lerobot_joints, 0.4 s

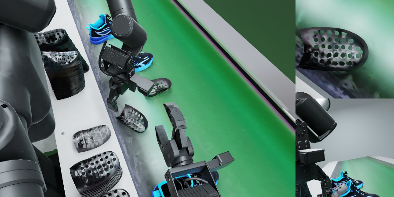R joints 98 -97 -70 -107 -144 51 37, 316 -136 288, 12 99 -2, -18 0 -98, 108. L joints 78 155 58 -119 142 44 51, 257 61 106, 0 1 -100, -83 -56 0, 108. Camera 153 -413 793, 23 54 -81, 92 -40 0
{"right_j1.pos": 97.7, "right_j2.pos": -96.6, "right_j3.pos": -69.6, "right_j4.pos": -107.2, "right_j5.pos": -144.0, "right_j6.pos": 50.8, "right_j7.pos": 36.5, "right_grip.pos": 100, "left_j1.pos": 78.0, "left_j2.pos": 155.2, "left_j3.pos": 58.0, "left_j4.pos": -119.3, "left_j5.pos": 141.9, "left_j6.pos": 44.3, "left_j7.pos": 50.8, "left_grip.pos": 100}

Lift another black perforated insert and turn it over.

{"right_j1.pos": 97.7, "right_j2.pos": -96.6, "right_j3.pos": -69.6, "right_j4.pos": -107.2, "right_j5.pos": -144.0, "right_j6.pos": 50.8, "right_j7.pos": 36.5, "right_grip.pos": 100, "left_j1.pos": 79.2, "left_j2.pos": 155.8, "left_j3.pos": 57.6, "left_j4.pos": -118.2, "left_j5.pos": 138.9, "left_j6.pos": 45.2, "left_j7.pos": 49.1, "left_grip.pos": 100}
